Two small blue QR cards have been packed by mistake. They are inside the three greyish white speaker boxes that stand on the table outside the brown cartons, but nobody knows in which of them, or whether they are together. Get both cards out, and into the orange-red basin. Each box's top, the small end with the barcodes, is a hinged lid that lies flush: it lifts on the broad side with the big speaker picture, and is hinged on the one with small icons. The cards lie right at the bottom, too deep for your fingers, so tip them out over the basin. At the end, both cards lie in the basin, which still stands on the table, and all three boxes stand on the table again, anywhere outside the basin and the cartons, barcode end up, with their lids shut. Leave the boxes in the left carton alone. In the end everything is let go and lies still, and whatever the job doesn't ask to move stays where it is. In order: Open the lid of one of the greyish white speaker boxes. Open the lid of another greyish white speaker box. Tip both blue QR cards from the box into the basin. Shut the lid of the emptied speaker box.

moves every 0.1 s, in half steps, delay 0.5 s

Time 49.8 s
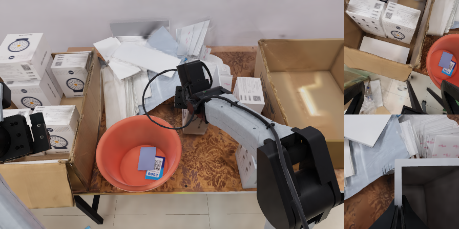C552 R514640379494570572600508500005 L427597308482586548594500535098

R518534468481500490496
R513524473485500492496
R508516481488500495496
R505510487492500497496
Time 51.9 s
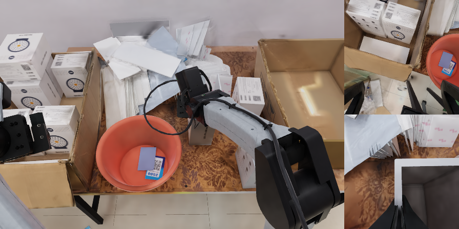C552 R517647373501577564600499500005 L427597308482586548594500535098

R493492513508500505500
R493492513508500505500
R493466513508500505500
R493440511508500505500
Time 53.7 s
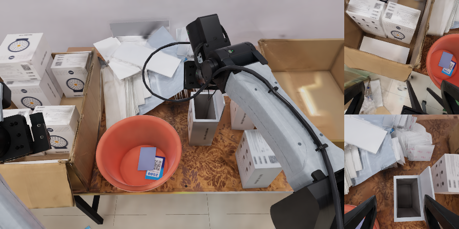C552 R526608367502576565600499498063 L427597308482586548594500535098

R493558509497492506500
R459538512501494506490
R430520517506496505490
R428514516506496505494
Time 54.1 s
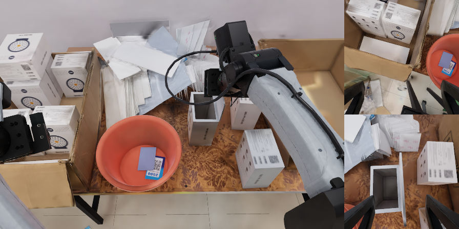C552 R538616364505581558600497496067 L427597308482586548594500535098

R426518516
R434514519504506502500
R431518521506508503495
R426528516506506505495
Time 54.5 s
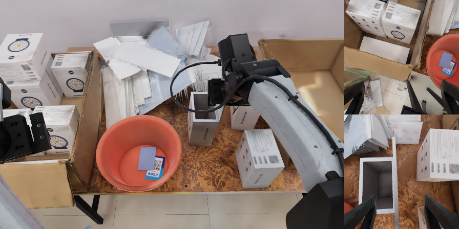C552 R537623363503583555600497499061 L427597308482586548594500535098

R442546516504506504493
R458558520504508504500
R476570518504508502500
R486576515502506502500
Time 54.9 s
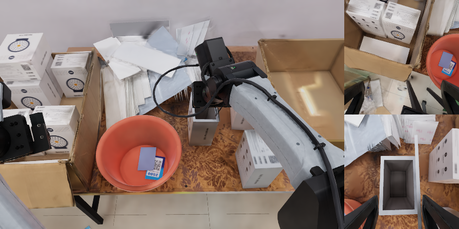C552 R525625363501583556600497502057 L427597308482586548594500535098

R493560513
R494540515
R492524515504504502500
R495522513
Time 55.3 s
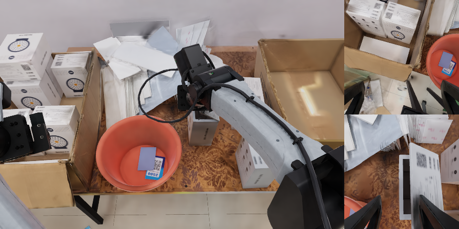C552 R516631363501583556600498502050 L427597308482586548594500535098

R495524510
R497524508
R497498506
R497472506
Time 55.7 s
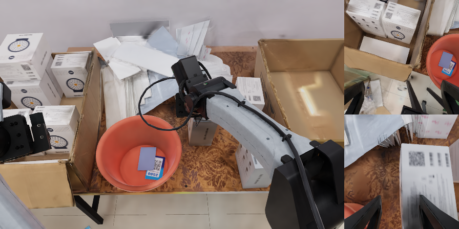C552 R516636364501583556600498501050 L427597308482586548594500535098

R511430493500502500520
R524396482500502500520
R543390452498502500539
R556382426498502500529
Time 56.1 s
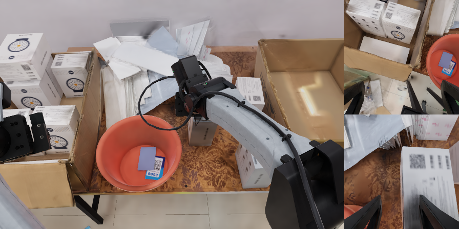C552 R515636364501582557600499501050 L427597308482586548594500535098

R547418435498500500515
R527456459
R508496483494498499500
R500516496492498497500
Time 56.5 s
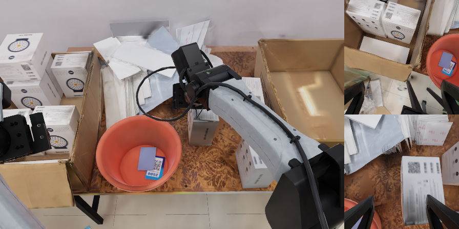C552 R516623363500582558600499500082 L427597308482586548594500535098

R498514502
R497512506
R495510506
R497506506
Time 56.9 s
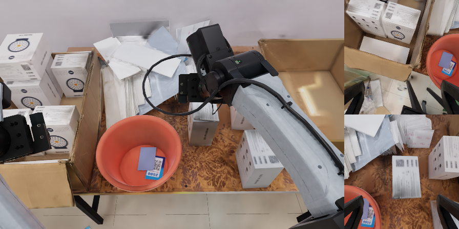C552 R523611355501581559600499499097 L427597308482586548594500535098

R498500504
hold
R500496502
R500496502
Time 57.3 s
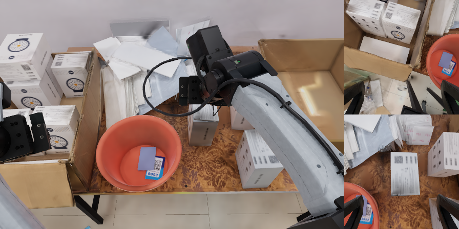C552 R523612355501582558600498500097 L427597308482586548594500535098

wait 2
R480516518500500502473
R462534534500500502473
R460536538500500502485
R451544543
R445536544
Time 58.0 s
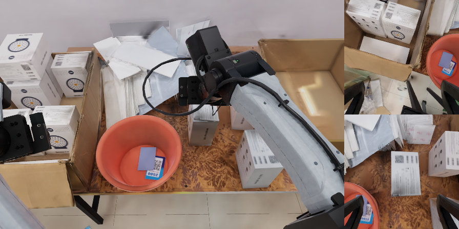C552 R522613355501582557600498500097 L427597308482586548594500535098

R449524541508500503500
R475538527508502503479
R499548514508504501479
R512556505506504501489
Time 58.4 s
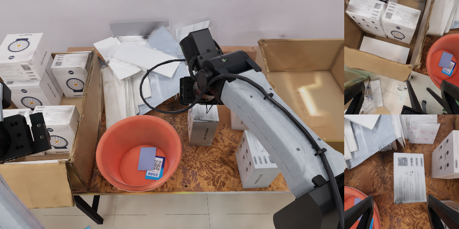C552 R519620360502584554600497501071 L427597308482586548594500535098

R514540501506504501500
R508518505510504503500
R505506507512504503500
R504508502510502503500
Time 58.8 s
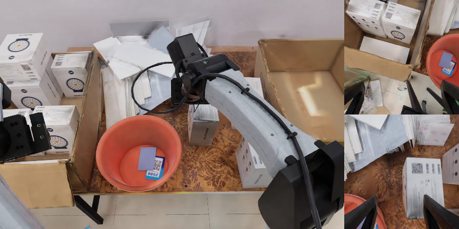C552 R513627365500584555600498503051 L427597308482586548594500535098

R504504500510502503500
R504502498508502503500
R504500498508502503500
R506504497506502501500
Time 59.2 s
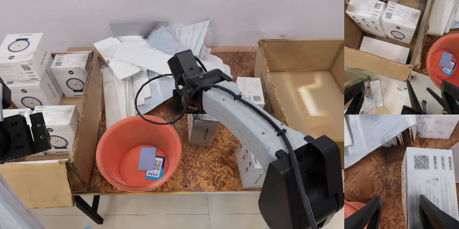C552 R514636365501584554600498502051 L427597308482586548594500535098

R507506495
R507510493
R507514491
R507514489
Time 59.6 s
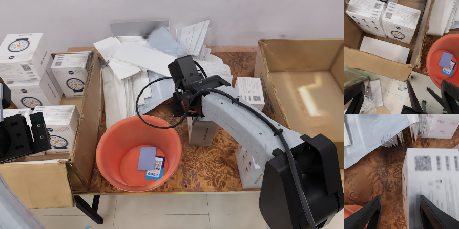C552 R513638365500583556600499502051 L427597308482586548594500535098

R509514487
R510514485
R510514485
R510514485
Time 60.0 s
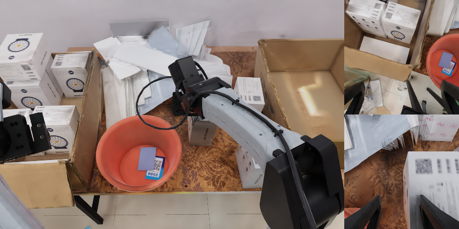C552 R513638366499582557600500502051 L427597308482586548594500535098

R510514485
R510514485
R508514485494502497500
R508514485492502497500
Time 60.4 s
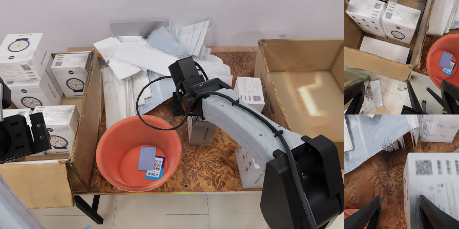C552 R513638367499581558600500502051 L427597308482586548594500535098

R507514487492502495500
R507514487492502495500
R507514487492500495500
R507512489494500497500
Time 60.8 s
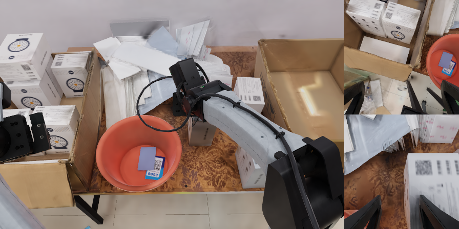C552 R513638367498580560600501502051 L427597308482586548594500535098

R505512490494500497500
R503512492494500497500
R503512494
R503512494
R503484494
R503456494
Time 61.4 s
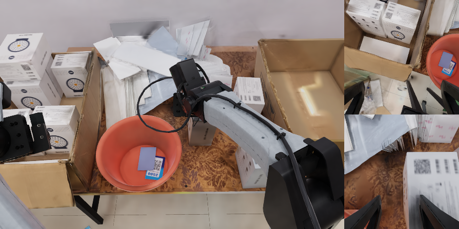C552 R514638366499580560600500501051 L427597308482586548594500535098

R514416483496500500519
R522374484504500502519
R531346475513500507539
R539330458519500510529
R525362469519498510516
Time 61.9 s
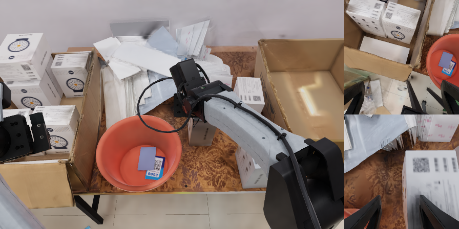C552 R515638365501582557600499501051 L427597308482586548594500535098

R505402490519496510500
R489444513515494510500
R483466524515494510500
R483462530517494510500
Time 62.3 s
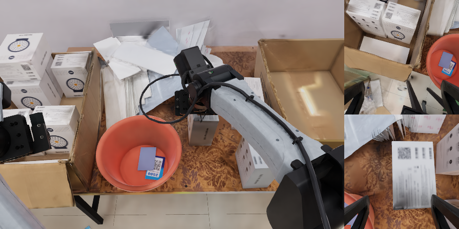C552 R522625356505586550600494499096 L427597308482586548594500535098

R480460534519496510500
R482460534519496510500
R483466530519498510500
R487478525513498507500
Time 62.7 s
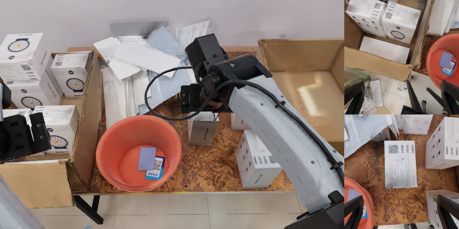C552 R525618351505586550600494499097 L427597308482586548594500535098

R492488515510500505500
R497492508
R498496504
hold
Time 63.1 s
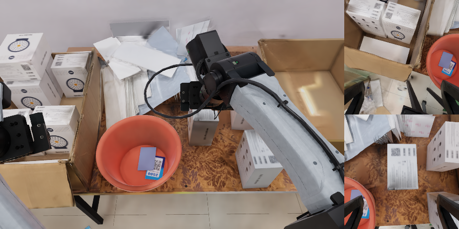C552 R524615353503585553600497501097 L427597308482586548594500535098

hold
R502502496
R502502496
R502502496
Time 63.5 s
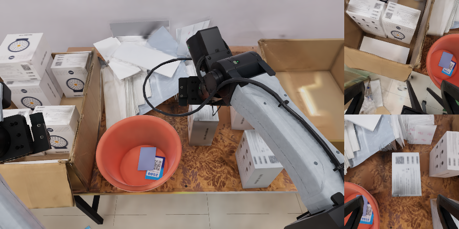C552 R522613356500582558600499501097 L427597308482586548594500535098

R502502496
R502502496
R502502496
R502502496
R502500496
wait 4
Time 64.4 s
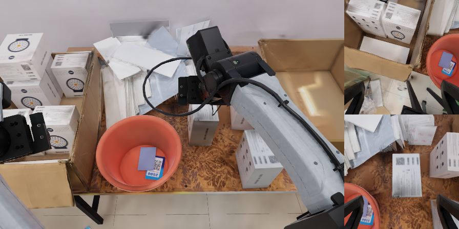C552 R522613356500582558600499501097 L427597308482586548594500535098

hold
hold
hold
hold
hold
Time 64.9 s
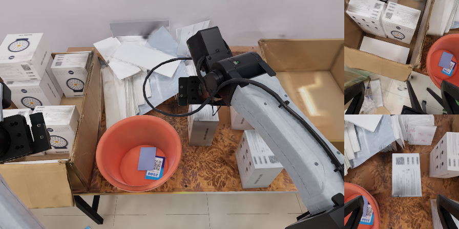C552 R522613355500582558600500501097 L427597308482586548594500535098

hold
hold
hold
hold
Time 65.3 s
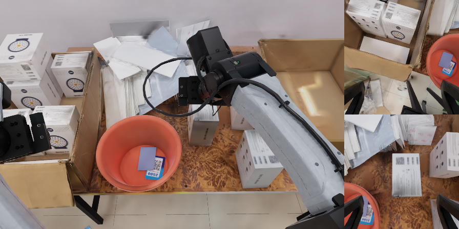C552 R522613355500582558600500501097 L427597308482586548594500535098

hold
hold
hold
hold
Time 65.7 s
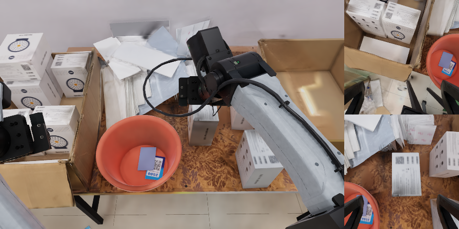C552 R522613355500582557600499501097 L427597308482586548594500535098

done
